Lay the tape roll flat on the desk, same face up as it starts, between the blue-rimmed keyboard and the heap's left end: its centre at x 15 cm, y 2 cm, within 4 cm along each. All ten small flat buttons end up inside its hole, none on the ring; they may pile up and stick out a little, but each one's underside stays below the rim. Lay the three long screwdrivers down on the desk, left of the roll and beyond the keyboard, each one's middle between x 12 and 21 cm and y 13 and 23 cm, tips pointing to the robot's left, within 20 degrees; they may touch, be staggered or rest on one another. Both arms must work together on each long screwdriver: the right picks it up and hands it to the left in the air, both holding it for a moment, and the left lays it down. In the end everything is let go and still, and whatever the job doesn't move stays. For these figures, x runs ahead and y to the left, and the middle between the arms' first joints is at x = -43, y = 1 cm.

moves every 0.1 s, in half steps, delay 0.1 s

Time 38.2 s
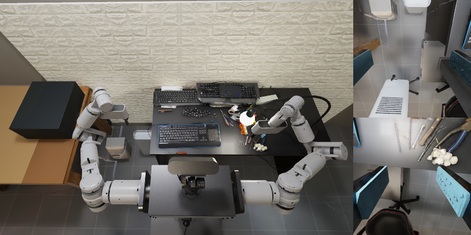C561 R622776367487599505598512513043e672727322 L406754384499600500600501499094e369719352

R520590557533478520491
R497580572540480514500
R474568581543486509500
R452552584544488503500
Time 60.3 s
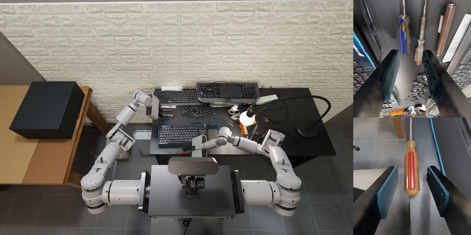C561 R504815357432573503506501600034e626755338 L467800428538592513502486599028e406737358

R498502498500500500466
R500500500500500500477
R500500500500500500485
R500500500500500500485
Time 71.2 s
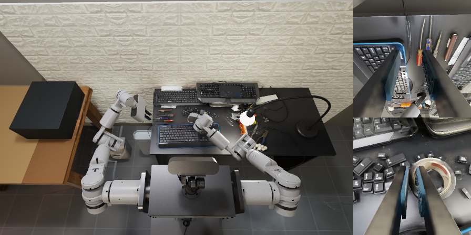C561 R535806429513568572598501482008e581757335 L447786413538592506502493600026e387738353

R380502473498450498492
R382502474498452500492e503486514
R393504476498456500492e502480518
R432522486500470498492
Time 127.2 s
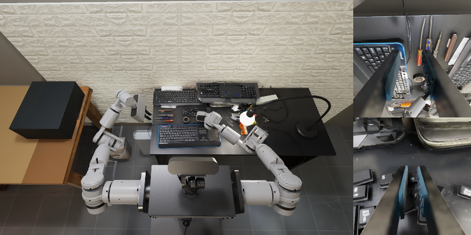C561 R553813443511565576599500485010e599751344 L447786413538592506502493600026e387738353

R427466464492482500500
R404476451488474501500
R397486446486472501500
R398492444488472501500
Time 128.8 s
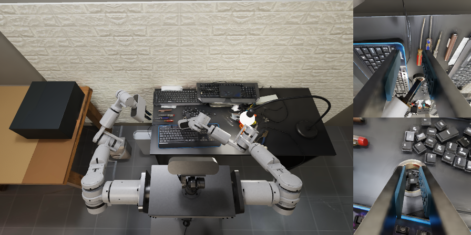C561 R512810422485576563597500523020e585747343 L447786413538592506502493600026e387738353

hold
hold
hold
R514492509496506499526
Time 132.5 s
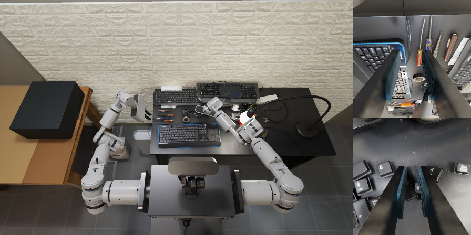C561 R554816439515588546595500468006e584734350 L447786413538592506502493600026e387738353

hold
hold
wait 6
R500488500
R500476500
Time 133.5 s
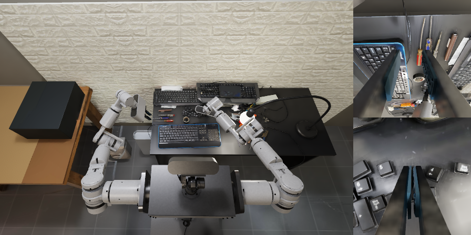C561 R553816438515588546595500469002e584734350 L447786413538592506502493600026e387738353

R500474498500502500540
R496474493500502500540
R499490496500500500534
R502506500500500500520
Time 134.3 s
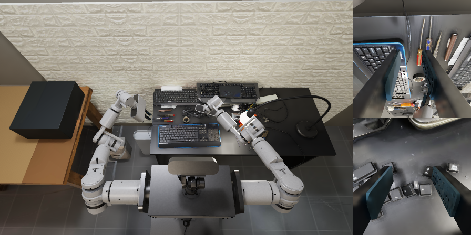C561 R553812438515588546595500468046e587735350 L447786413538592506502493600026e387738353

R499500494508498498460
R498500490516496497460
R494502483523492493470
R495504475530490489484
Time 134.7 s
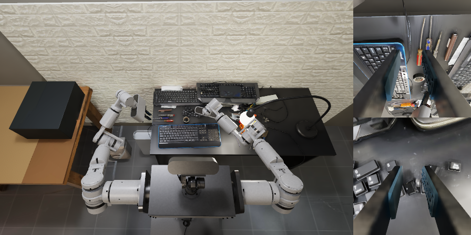C561 R552811436516581556596501471008e591741348 L447786413538592506502493600026e387738353

R494504473532490489500
R495504477530490489500
R497502484521492493500
R499502488513496495500
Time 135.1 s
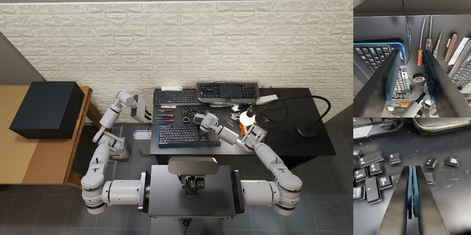C561 R551812431516567573597500478001e598751344 L447786413538592506502493600026e387738353

R501510494506498499500
R500518498
R499514506
R501506512
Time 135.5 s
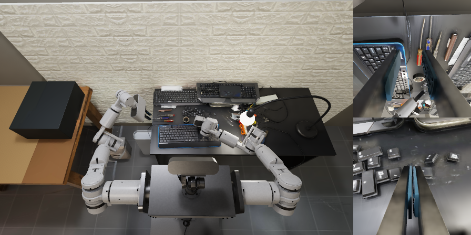C561 R552814431517564575598500478001e599753342 L447786413538592506502493600026e387738353

R499502515
R499500515
R504498507500500500507
R509500502500500500507
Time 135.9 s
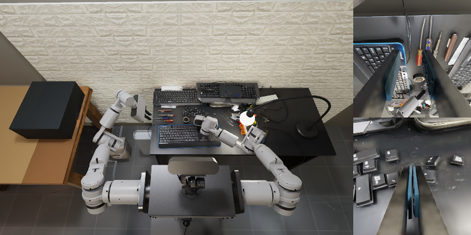C561 R551815433516564575598500478004e598752343 L447786413538592506502493600026e387738353

R508500500500500500512
R510500500500500500510
R508500507
R504500511
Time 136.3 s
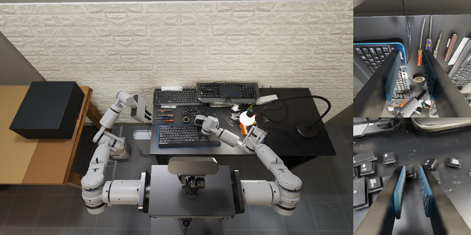C561 R553815434516564575598500478016e599752343 L447786413538592506502493600026e387738353

R501500512
R501500512
R500500508
hold
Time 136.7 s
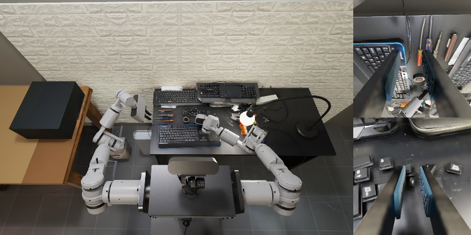C561 R554815436517564575598500478016e599752343 L447786413538592506502493600026e387738353

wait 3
R499504496
R499506494
R499508494
R500508498
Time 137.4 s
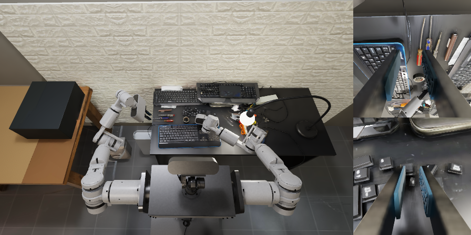C561 R554815436517564575598500478016e599752343 L447786413538592506502493600026e387738353

R500504500500500500490
R500500500500500500490
hold
hold
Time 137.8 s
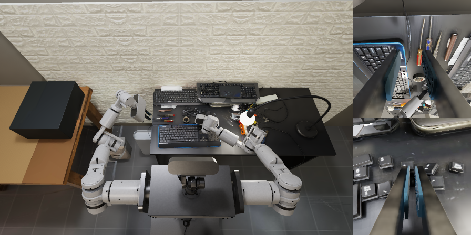C561 R554816436517564575598500478005e599752343 L447786413538592506502493600026e387738353

hold
hold
R500500500500500500507
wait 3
R500484500
R500466500
R463462491498492500500
R433466484494486501500
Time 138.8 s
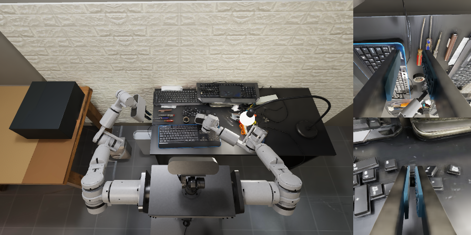C561 R551811435515565574598500480005e598750344 L447786413538592506502493600026e387738353

R409476478490476500500
R394484474488470501500
R389490470486464501500
R393494470484458501500
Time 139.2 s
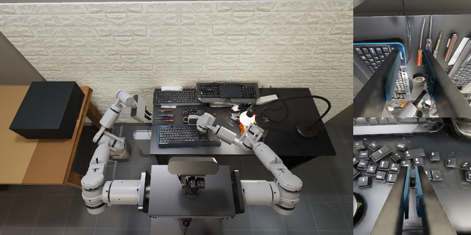C561 R530808429499572570600499503005e592747345 L447786413538592506502493600026e387738353

R411504476488466501500
R427510483492476500500
R449514490494486501500
R469516498
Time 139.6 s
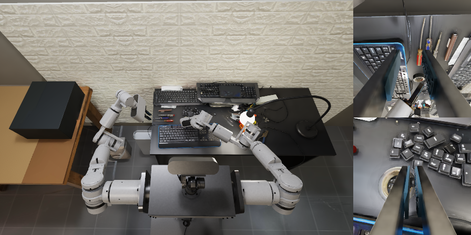C561 R513809425485577563597500523005e587744346 L447786413538592506502493600026e387738353

R485510499
R494502499
hold
hold
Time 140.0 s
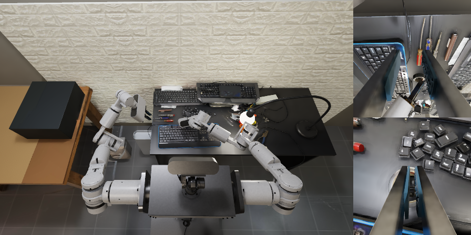C561 R512810426485577563597500523005e585744345 L447786413538592506502493600026e387738353

hold
R500498500500500498514
R500498500500500498511
hold
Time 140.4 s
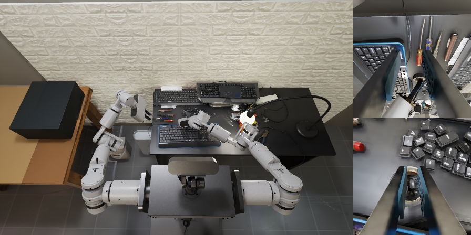C561 R512810425485577562597500523017e584744345 L447786413538592506502493600026e387738353

hold
hold
hold
hold
R502484489500500500534
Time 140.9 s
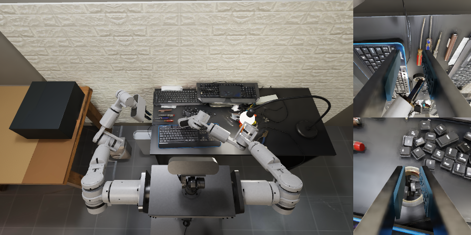C561 R512810425485577562597500523016e585744346 L447786413538592506502493600026e387738353

R506466478500500500534
R507446468500500502524
R512434461500500500510
R510450469
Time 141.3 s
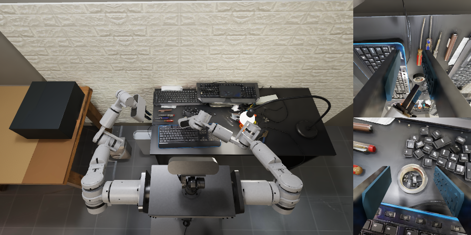C561 R513799419485577562597500523050e588743347 L447786413538592506502493600026e387738353

R506466480
R504482489
R502496498
hold
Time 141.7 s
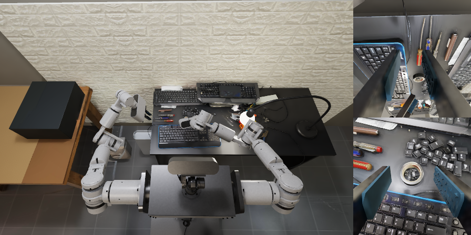C561 R513795416485577562597500523050e590741348 L447786413538592506502493600026e387738353

hold
hold
hold
hold
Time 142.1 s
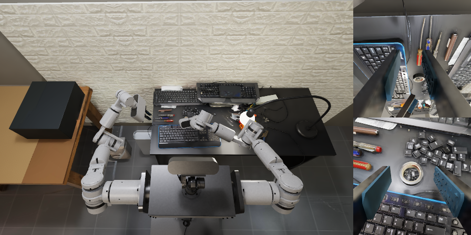C561 R513795416485577562597500523050e590741348 L447786413538592506502493600026e387738353

hold
hold
hold
hold
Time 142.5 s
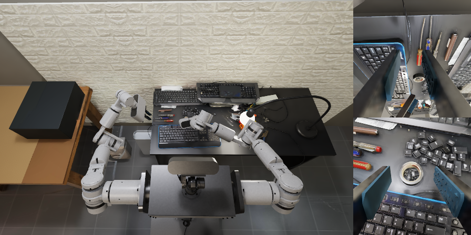C561 R513795416485577562597500523050e590741348 L447786413538592506502493600026e387738353

hold
hold
hold
hold
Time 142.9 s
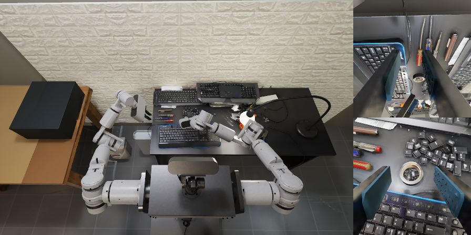C561 R513795416485577562597500523050e590741348 L447786413538592506502493600026e387738353

done
